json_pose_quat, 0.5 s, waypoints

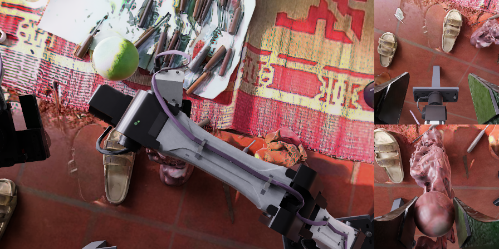R 267 43 362, 20 -16 -97, -26 -96 11, 51. L 273 288 508, 39 0 -92, -1 -100 0, 86. Camera 179 11 1090, 15 -2 -99, -12 -99 0
{"right": {"position": [0.267, 0.043, 0.362], "rotation": [0.068, 0.984, -0.122, 0.111], "gripper": 0.051}, "left": {"position": [0.273, 0.288, 0.508], "rotation": [0.001, 0.980, -0.004, 0.200], "gripper": 0.086}}

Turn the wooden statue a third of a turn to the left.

{"right": {"position": [0.250, 0.033, 0.386], "rotation": [0.069, 0.984, -0.123, 0.112], "gripper": 0.010}, "left": {"gripper": 0.087}}
